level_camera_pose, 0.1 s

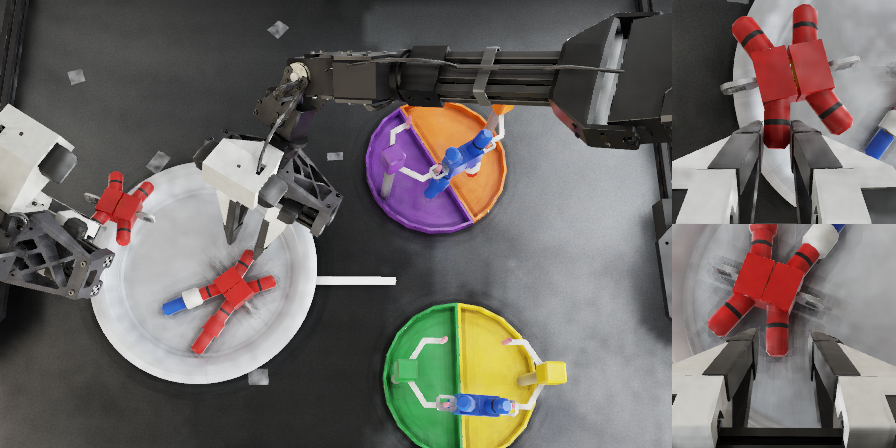R -99 758 199, -37 71 -60, -86 -2 51, 27. L -251 694 200, 29 89 36, 85 -6 -52, 13. Camera 802, 0 96 28, 100 0 0
R475690300463571440414498551027 L437674300529589536585494448013

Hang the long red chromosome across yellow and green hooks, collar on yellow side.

R475694298464571440414499550027 L438670303520594529592492463000
